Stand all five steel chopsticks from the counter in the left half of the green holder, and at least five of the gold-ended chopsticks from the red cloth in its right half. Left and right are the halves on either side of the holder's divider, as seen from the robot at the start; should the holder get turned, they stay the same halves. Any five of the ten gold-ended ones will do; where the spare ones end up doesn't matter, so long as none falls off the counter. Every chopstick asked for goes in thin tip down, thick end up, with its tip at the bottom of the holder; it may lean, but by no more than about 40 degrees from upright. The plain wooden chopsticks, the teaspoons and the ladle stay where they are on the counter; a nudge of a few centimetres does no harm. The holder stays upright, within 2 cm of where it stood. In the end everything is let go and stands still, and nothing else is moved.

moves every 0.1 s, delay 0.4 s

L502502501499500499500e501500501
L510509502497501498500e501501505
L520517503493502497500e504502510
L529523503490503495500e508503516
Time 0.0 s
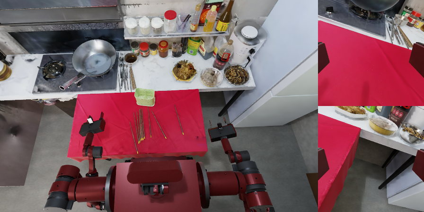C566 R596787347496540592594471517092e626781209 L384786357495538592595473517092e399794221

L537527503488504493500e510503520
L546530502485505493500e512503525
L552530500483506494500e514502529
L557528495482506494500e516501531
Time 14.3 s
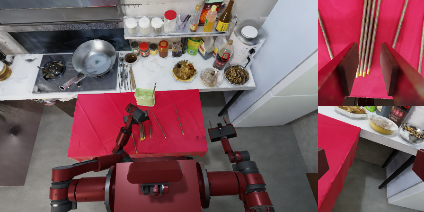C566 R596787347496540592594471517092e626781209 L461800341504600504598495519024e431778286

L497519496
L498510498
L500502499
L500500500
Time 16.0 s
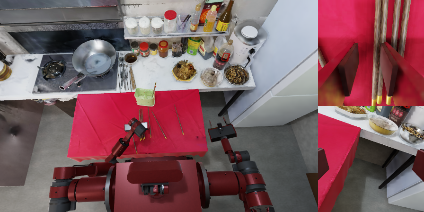C566 R596787347496540592594471517092e626781209 L455818336500599511599499510024e419788275

L507487494
L514490491
L510498493
L504507496
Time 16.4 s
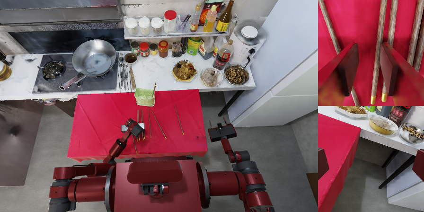C566 R596787347496540592594471517092e626781209 L451816335499599510599500510024e418788274

L502505498
hold
hold
hold
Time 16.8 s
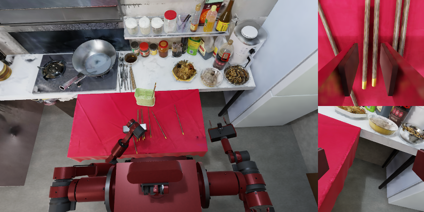C566 R596787347496540592594471517092e626781209 L456814332500599511600499510024e421788274

L501504500501502500500
L501507500501505500500
L500509499500503500500
L499510499
L499507499
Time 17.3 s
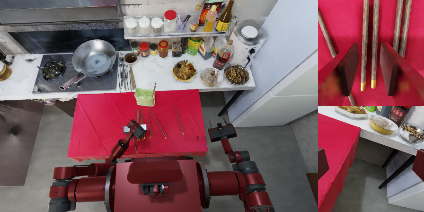C566 R596787347496540592594471517092e626781209 L456815332500599511600499509024e420788273

L500505499
L500503500500500500476
L500500500500500500476
L498502498500500501487
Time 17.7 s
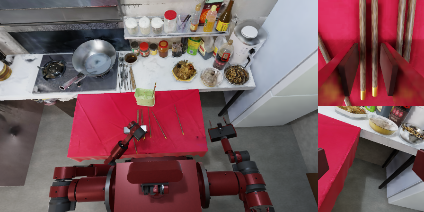C566 R596787347496540592594471517092e626781209 L456819332500599512600500506024e418789272

L498500499500500501488
L499500500500500500488
L500491499
L500482499
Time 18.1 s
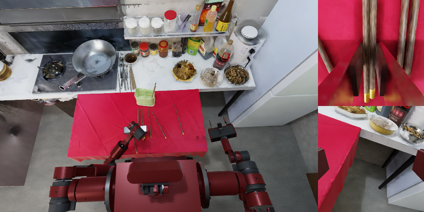C566 R596787347496540592594471517092e626781209 L456819332500599512600500506013e418789271

L500480499
L501479499
L501488499
L500497500e505499498
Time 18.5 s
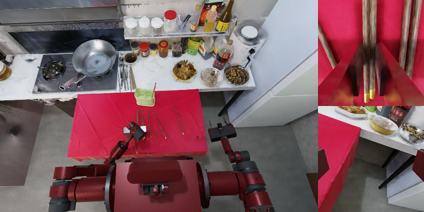C566 R596787347496540592594471517092e626781209 L455816331499599511600500506013e418789272

hold
hold
hold
hold
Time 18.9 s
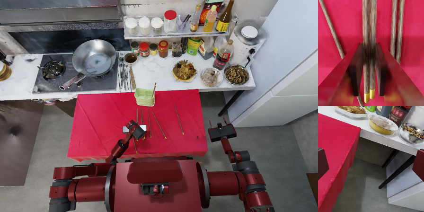C566 R596787347496540592594471517092e626781209 L455810331499599512600500506013e421787274

L501493500499500500490
L501486499498499499490
L505476504494494496490
L508469509490489493490
L513459515486483490490
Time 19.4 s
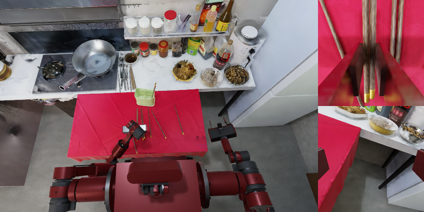C566 R596787347496540592594471517092e626781209 L455810330499599511600500506013e424786275

L516454518484479488490
L520451522484478486490
L520453523485477487490
L520452526485477487490
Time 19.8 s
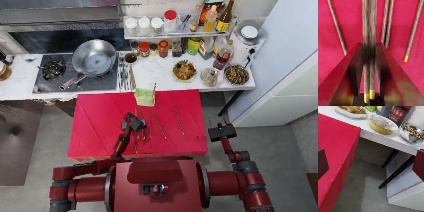C566 R596787347496540592594471517092e626781209 L458797334508600497597493523013e434777284

L520452528484477486490
L521451531485477485490
L519452532485478485490
L518452535486479484490
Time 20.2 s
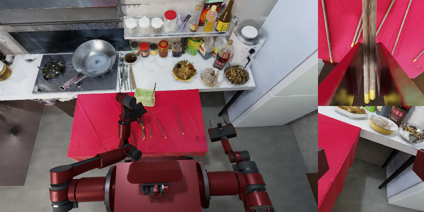C566 R596787347496540592594471517092e626781209 L466777344532593481580484558013e447758298

L517452537486478483490
L517452541486480482490
L516454544487481480490
L514459549489482479490
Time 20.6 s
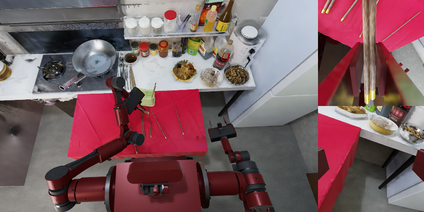C566 R596787347496540592594471517092e626781209 L474757357560576477551485585013e451738310

L512464553490483477490
L509474550493486479490e475501515
L507484543495489483490e476509511
L505501529497493488490
